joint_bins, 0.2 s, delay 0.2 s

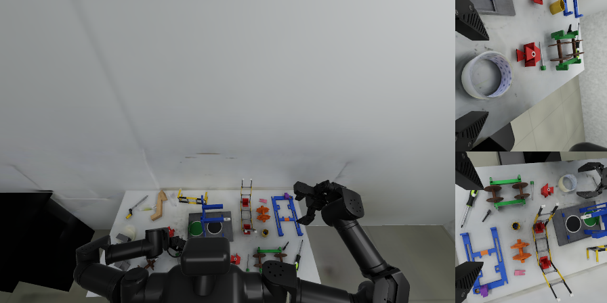R joints -61 -111 36 -123 -36 36 95, 307 -414 351, 5 27 -96, 98 -20 -1, 108. L joints 130 112 91 -137 28 20 -34, 164 7 45, -22 -74 -64, -96 28 0, 108. Camera -91 -56 1232, 67 -3 -74, -2 -100 2

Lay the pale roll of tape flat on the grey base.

128 128 128 128 128 128 128 255 130 134 127 130 126 130 131 255
